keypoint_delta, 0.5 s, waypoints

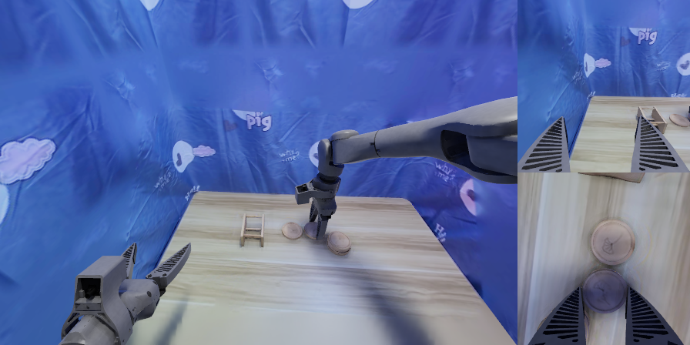R 213 634 523, 0 100 -1, -10 1 99, 74. L -234 434 299, 0 35 94, 100 1 0, 119. Base. Camera 660, 0 58 81, 100 0 0

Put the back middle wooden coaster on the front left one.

R529450469501501510503499494 L500500500 B500500500
